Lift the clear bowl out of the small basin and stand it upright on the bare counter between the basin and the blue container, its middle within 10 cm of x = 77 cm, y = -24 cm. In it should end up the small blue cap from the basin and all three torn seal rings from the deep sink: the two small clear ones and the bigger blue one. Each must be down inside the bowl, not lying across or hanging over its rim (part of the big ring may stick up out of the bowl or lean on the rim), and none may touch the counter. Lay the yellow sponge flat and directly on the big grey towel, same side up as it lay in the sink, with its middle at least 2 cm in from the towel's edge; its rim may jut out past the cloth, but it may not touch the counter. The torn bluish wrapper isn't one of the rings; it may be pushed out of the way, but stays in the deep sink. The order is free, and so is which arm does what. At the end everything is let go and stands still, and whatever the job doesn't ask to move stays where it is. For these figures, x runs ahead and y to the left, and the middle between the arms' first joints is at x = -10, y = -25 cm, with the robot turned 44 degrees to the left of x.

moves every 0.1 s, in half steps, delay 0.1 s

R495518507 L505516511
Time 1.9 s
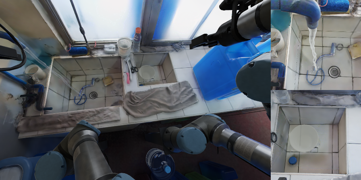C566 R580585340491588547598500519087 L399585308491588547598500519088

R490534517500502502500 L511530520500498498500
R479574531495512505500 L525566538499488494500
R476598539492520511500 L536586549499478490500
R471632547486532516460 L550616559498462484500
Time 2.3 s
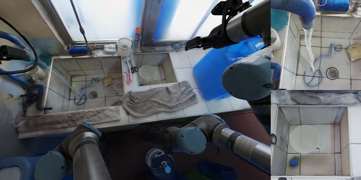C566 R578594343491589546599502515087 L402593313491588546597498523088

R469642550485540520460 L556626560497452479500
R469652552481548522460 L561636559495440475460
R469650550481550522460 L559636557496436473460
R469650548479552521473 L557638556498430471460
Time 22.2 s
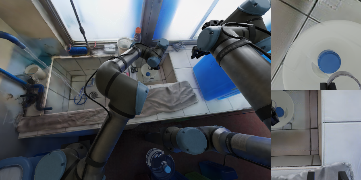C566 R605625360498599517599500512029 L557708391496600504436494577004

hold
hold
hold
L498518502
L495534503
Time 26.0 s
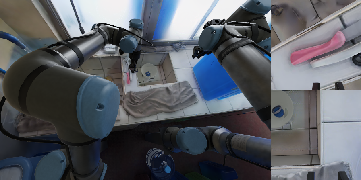C566 R606624360498598517599500512029 L509670356501597476537522590020

L376548420489552478500
L381560423489554476500
L397588429489556474500
L406602435489556474500
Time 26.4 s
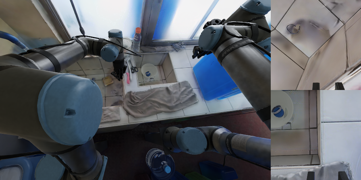C566 R606624360498598517599500512029 L486679342506594467568521570020

L428622440489554476500
L439632441487552476500
L457642444489546478500
L465644445491542481500
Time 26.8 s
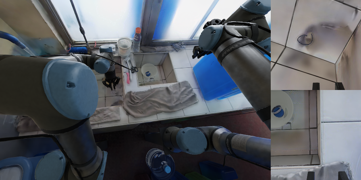C566 R606624360498598517599500512029 L473701331508591458590512542020

L478646442492536483500
L484646439492530485500
L494638441493522489500
L498628441495516491500
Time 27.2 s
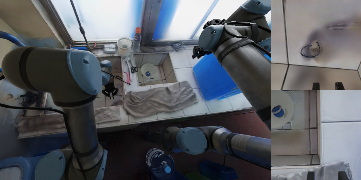C566 R606624360498598517599500512029 L469728320508588452598503521020

L501604450499510496500
L502586454498506498500
L502556470
L503540476
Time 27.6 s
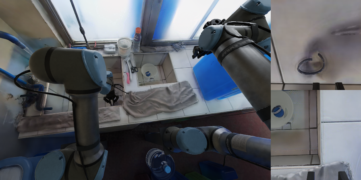C566 R606624360498598517599500512029 L470746311507587451599500515020

L501518490
L501508494
hold
hold
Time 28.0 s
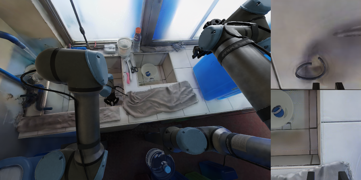C566 R606624360498598517599500512029 L470750309507587450599500514020

L501512492492508499500
L504526488486514498500
L505542480484516498500
L504548472486514498500
L502542472492508499500
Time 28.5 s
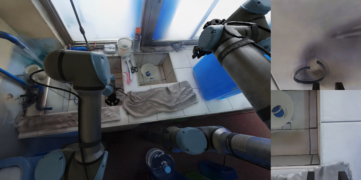C566 R606624360498598517599500512029 L471755307504582443600500507020

L501532480
L500520488
L500518486
L501512492
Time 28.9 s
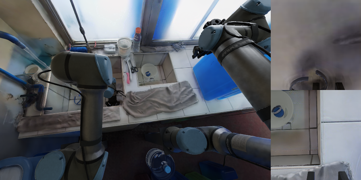C566 R606624360498598517599500512029 L471761303503581441600500505020

L501506496
hold
hold
hold
L500498500500500500480
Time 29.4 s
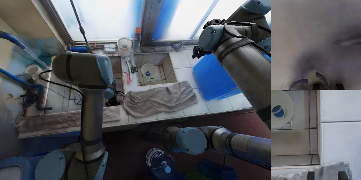C566 R606624360498598517599500512029 L471762302503581441600500505020

L500498500500500500480
L500498500500500500481
hold
hold
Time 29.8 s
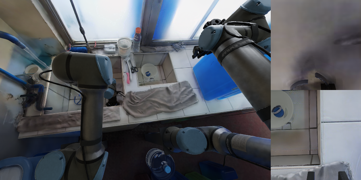C566 R606624360498598517599500512029 L471762302503581441600500505003

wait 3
L499480506
L500462512
L500420526500502498497
L500396532503502496497
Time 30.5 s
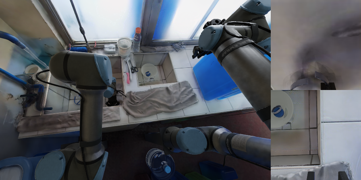C566 R606624360498598517599500512029 L471757303503581441600500505003

L502362541507504491497
L504352541510502487497
L510344544515506482497
L512346544517506480497
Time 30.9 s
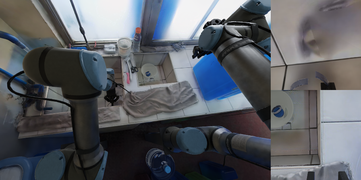C566 R606624360498598517599500512029 L472732310507583445600494502003

L518346545521510479497
L522346545521510477497
L532348549526514475497
L539352552528516476497
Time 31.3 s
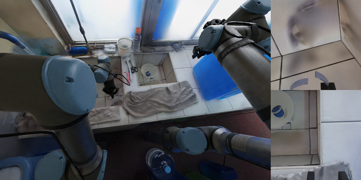C566 R606624360498598517599500512029 L475704318516588455598480495003

L556360562531520480497
L567368568531524482497
L588388579530528490497
L599404584529530496497
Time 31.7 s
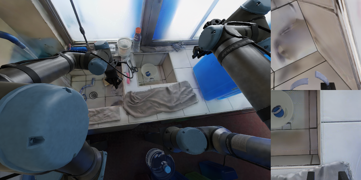C566 R606624360498598517599500512029 L486679330522593470593470477003

L615432591524532505497
L616452595521534511497
L623478600518536519497
L623492600515538520497
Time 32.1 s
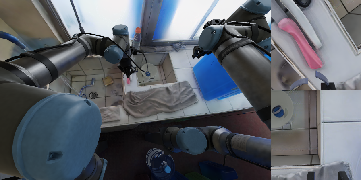C566 R606624360498598517599500512029 L506666347514597480586478455003

L625514600513538524497
L622528600511540526497
L618550599508542527497
L612562598506546527497
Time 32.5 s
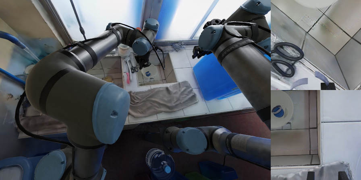C566 R606624360498598517599500512029 L529668365495599488574495433003

L600586595505546525497
L591602589503546525497
L569620572501538520497
L555626558500532516497
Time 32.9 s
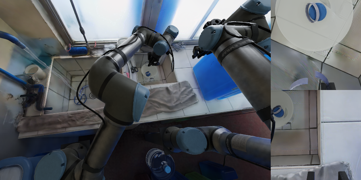C566 R606624360498598517599500512029 L547683382477597495552508415003

L530616534501520510497
L519602523499514506497
L507572509499506504497
L503552505
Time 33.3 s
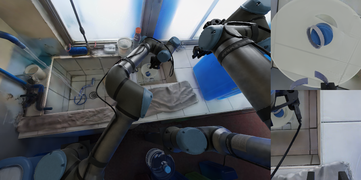C566 R606624360498598517599500512029 L553702389471596498540511409003

L500526500
L500514500
L498508498
L500506500
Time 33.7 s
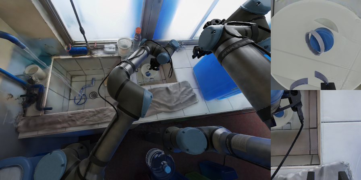C566 R606624360498598517599500512029 L553706389470595498539511409003

L500504500
hold
hold
hold
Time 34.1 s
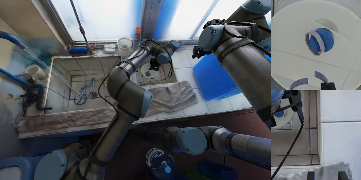C566 R606624360498598517599500512029 L553707389470595498539511409003

L498518500500504500497
L498534500500508500497
L498562500498510502497
L500576500498510502497
L500580500498508502497
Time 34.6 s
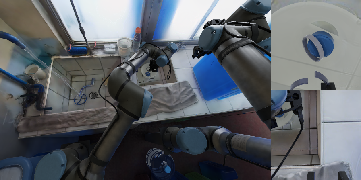C566 R606624360498598517599500512029 L553714389469595499535511407003

L502570502
L500552500
L502536502
L500514502
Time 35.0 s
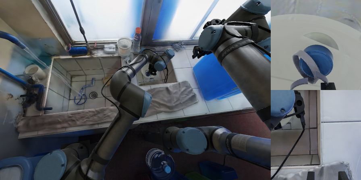C566 R606624360498598517599500512029 L553726389469595499533510406003

L500508500
hold
hold
L502496502
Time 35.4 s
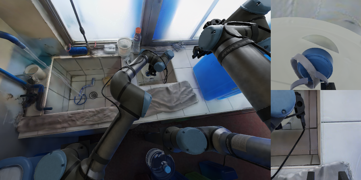C566 R606624360498598517599500512029 L552728389469595499533510406003

L502496502
L502496502
hold
hold
L500500500500500500514
